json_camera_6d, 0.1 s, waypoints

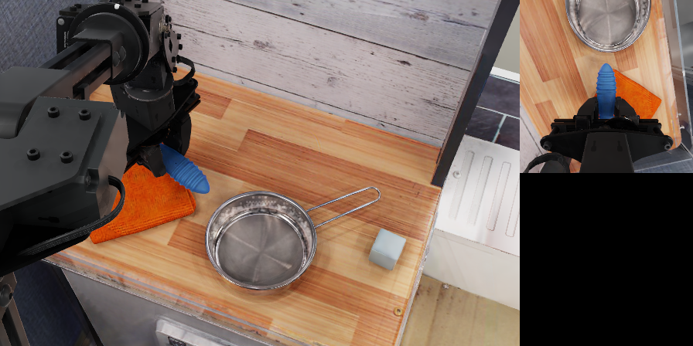R -89 -21 651, -1 55 84, -62 66 -44, 21. Camera 601, 0 -53 -85
{"arm": {"position": [-0.089, -0.021, 0.651], "rotation": [0.788, 0.518, -0.333, -0.616, 0.656, -0.436], "gripper": 0.021}}

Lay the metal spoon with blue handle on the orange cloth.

{"arm": {"position": [-0.113, -0.009, 0.655], "rotation": [0.840, 0.457, -0.292, -0.542, 0.704, -0.459], "gripper": 0.000}}
